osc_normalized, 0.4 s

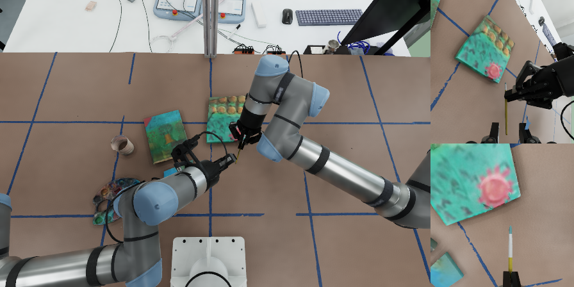R 436 -117 140, -40 15 -91, -35 -93 0, 5. L 358 -60 213, 46 -55 -69, 29 -65 71, 32. Camera 194 -4 829, 34 -2 -94, -1 -100 2

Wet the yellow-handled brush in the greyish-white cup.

[0.000, 0.000, 0.000, 0.000, 0.000, 0.000, 1.00, 0.064, -0.074, -0.096, 0.000, 0.000, 0.000, 0.26]
